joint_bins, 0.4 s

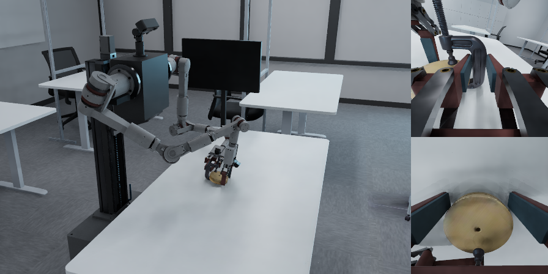R joints 148 -101 -128 -55 34 115 42, 444 -20 8, -15 -1 -99, 0 -100 1, 78. L joints -84 -85 116 -104 -82 67 69, 354 -9 61, -2 -99 -11, -98 0 19, 21. Camera 954 -1671 865, -33 88 -34, 94 35 0

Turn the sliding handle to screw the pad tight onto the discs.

135 127 131 128 130 135 128 251 128 128 128 128 128 128 128 0
